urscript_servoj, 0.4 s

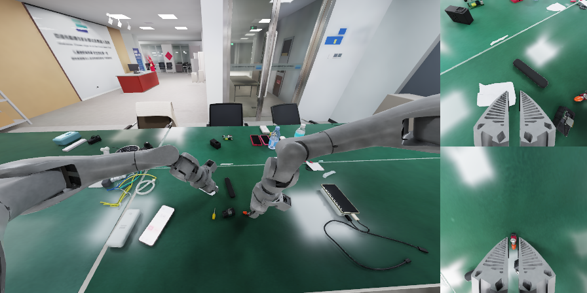R joints 47 -49 -123 -132 -83 57 27, 355 -123 36, 14 9 -99, -94 32 -10, 25. L joints -11 55 83 -120 -108 46 46, 483 62 39, 36 -25 -90, -57 -82 1, 30. Base. Camera 50 27 647, 81 0 -58, -1 -100 -1
servoj([0.8255, -0.8599, -2.1411, -2.3004, -1.4469, 0.9966, 0.4631]) # right
rq_move(201) # right
servoj([-0.1887, 0.9637, 1.4526, -2.0884, -1.8785, 0.7963, 0.7988]) # left
rq_move(192) # left
set_base([0.000, 0.000, 0.0000])

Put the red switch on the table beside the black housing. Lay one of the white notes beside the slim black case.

servoj([0.8680, -0.8726, -2.1255, -2.3244, -1.3988, 1.0204, 0.4677]) # right
rq_move(200) # right
servoj([-0.2416, 0.9774, 1.4710, -2.1149, -1.9416, 0.8048, 0.8242]) # left
set_base([0.000, 0.000, 0.0004])
